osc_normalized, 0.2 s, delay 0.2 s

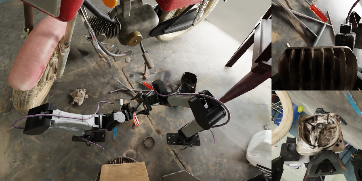R 159 10 155, -31 92 -26, -71 -40 -58, 89. L 153 52 120, 72 -50 -48, -16 -79 59, 69. Camera -186 1 908, 52 1 -85, 3 -100 1

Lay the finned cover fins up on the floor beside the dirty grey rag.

[0.113, -0.106, 0.019, 0.003, 0.010, -0.119, -1.00, 0.000, 0.077, -0.017, 0.044, 0.066, -0.003, 0.37]
